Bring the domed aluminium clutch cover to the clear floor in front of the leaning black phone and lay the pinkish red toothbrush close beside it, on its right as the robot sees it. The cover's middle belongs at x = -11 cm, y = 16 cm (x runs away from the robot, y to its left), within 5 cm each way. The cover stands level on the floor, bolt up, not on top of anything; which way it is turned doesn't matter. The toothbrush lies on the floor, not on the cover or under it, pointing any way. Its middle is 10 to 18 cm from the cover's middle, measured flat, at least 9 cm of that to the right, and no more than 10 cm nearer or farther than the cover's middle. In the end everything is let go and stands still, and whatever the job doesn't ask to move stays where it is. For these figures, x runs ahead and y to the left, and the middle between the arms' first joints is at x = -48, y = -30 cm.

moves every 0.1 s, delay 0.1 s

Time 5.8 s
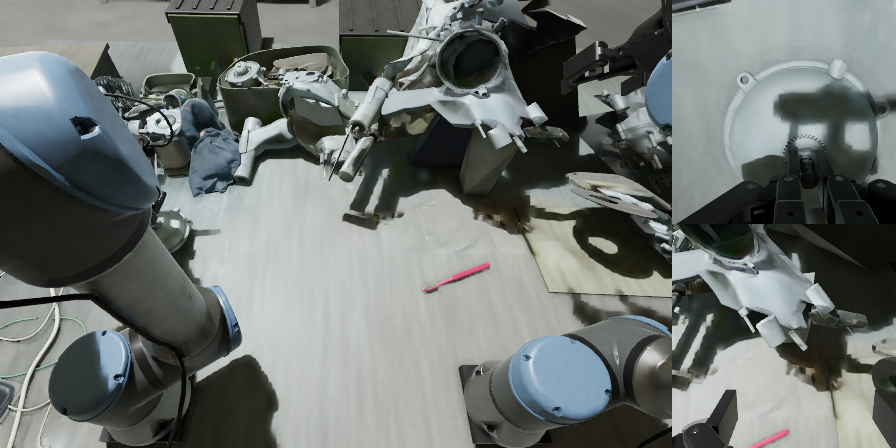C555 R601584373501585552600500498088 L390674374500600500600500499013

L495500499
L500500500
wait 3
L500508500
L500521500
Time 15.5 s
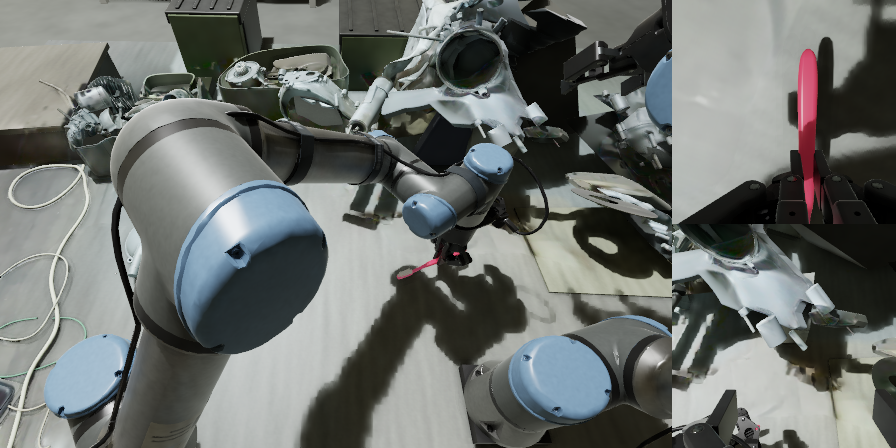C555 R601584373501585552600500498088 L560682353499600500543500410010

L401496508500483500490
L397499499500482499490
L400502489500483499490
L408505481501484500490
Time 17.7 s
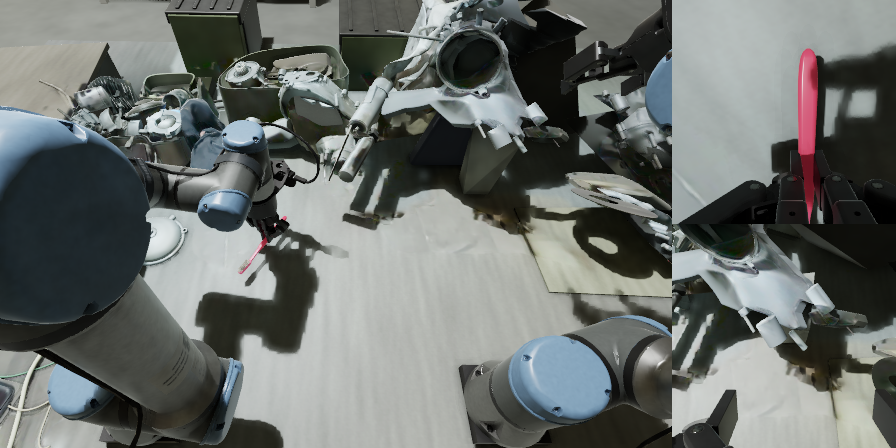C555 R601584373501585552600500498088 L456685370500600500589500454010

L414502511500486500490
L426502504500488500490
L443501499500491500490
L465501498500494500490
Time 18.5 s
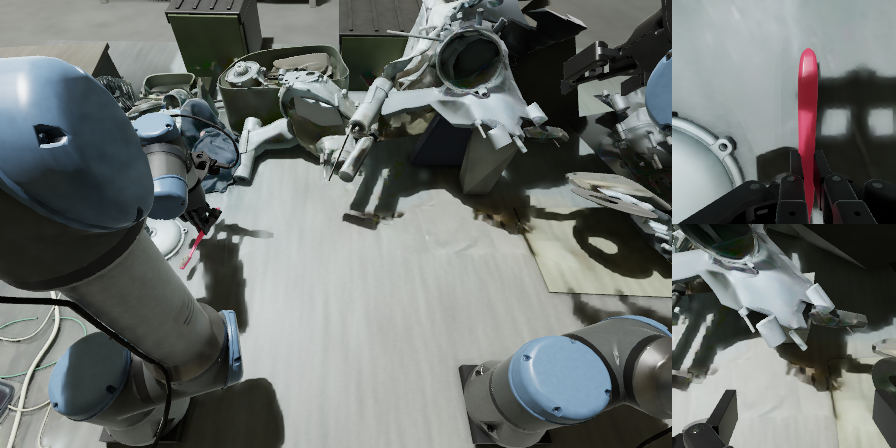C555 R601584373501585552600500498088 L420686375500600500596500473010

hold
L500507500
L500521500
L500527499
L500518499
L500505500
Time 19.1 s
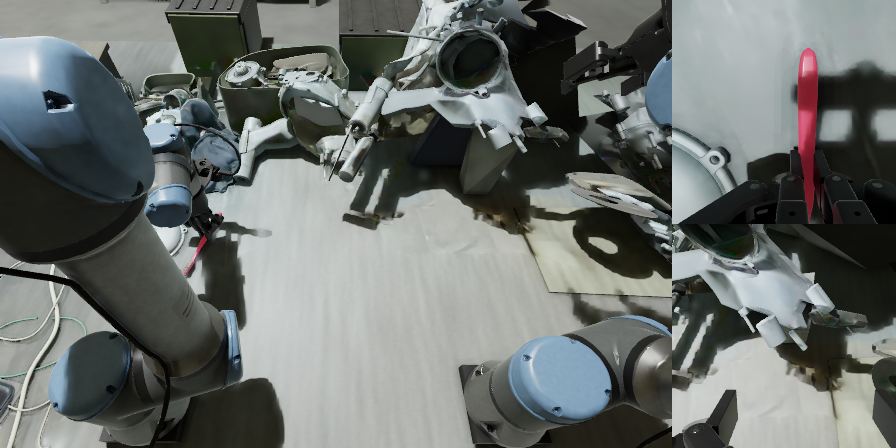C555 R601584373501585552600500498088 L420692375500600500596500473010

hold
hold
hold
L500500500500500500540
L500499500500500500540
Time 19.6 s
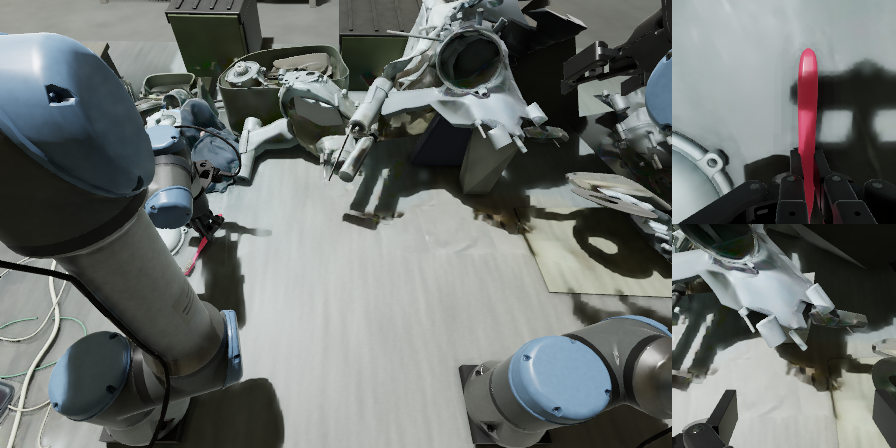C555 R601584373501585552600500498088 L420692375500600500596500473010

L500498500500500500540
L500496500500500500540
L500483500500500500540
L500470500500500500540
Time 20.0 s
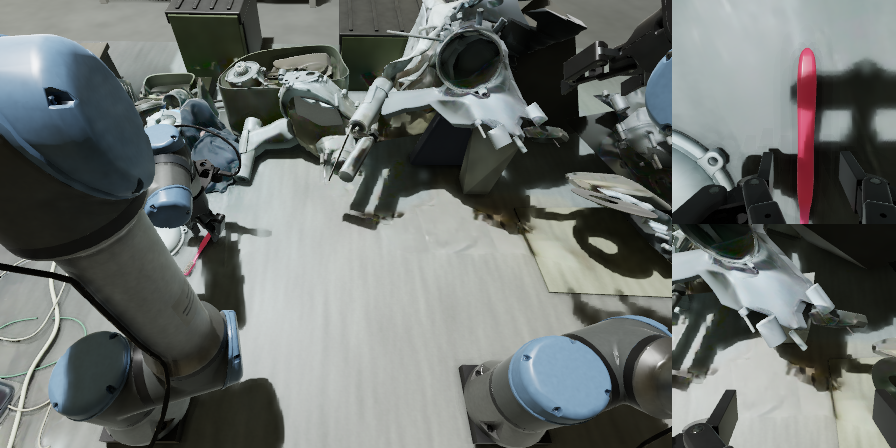C555 R601584373501585552600500498088 L420691375500600499596500473053

L500453501501500500527
L500445500500500500514
L500444500
L499448500
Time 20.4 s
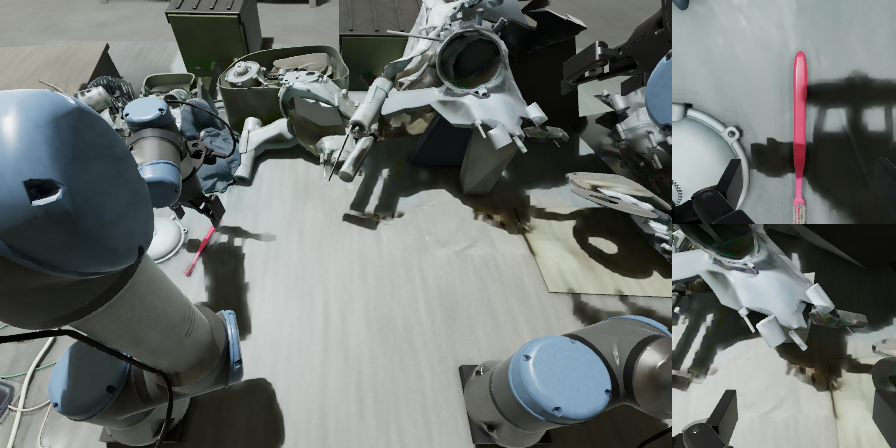C555 R601584373501585552600500498088 L420675375500600499596500473087

L500470500
L500487501
hold
hold
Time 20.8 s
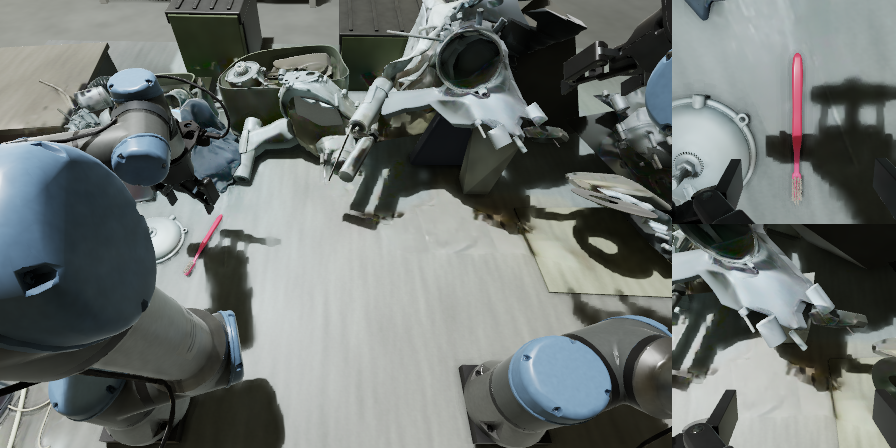C555 R601584373501585552600500498088 L420665375500600499596500473087

hold
hold
hold
hold
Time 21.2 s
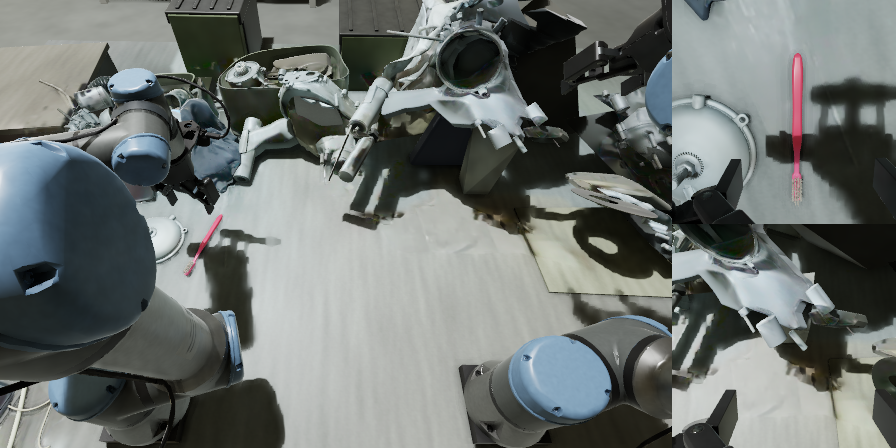C555 R601584373501585552600500498088 L420665375500600499596500473087

hold
hold
hold
hold
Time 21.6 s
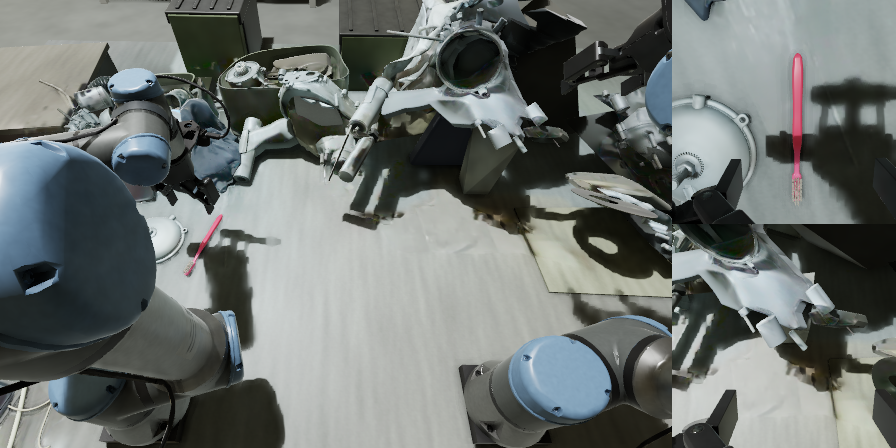C555 R601584373501585552600500498088 L420665375500600499596500473087

hold
hold
hold
hold
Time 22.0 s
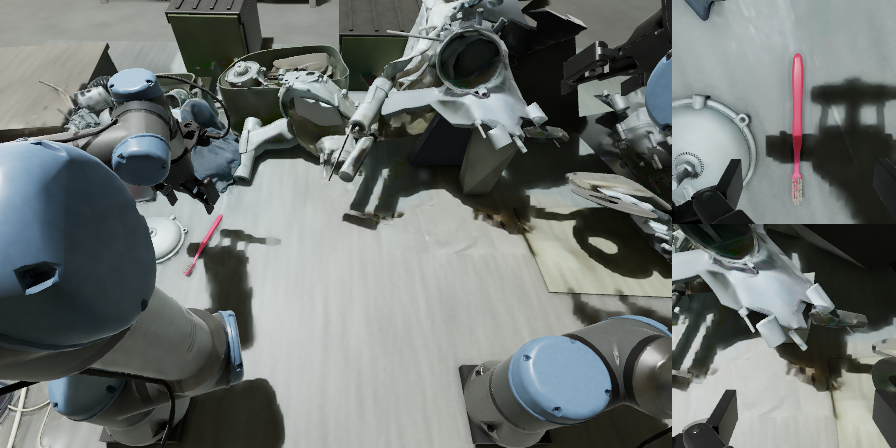C555 R601584373501585552600500498088 L420665375500600499596500473087

done
